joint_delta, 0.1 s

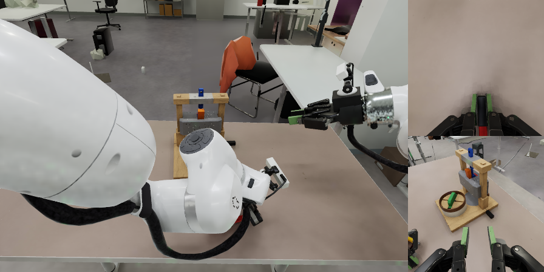R joints 70 -73 -76 -158 -32 161 -42, 466 -277 221, 42 79 -44, 88 -47 0, 28. L joints -96 18 29 -128 -61 170 63, 284 -161 18, 14 -48 -87, -95 -30 1, 16. Camera -78 -1 563, 79 -2 -61, -1 -100 3

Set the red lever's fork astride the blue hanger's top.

R500500500500500500500499 L472478533490558492448484
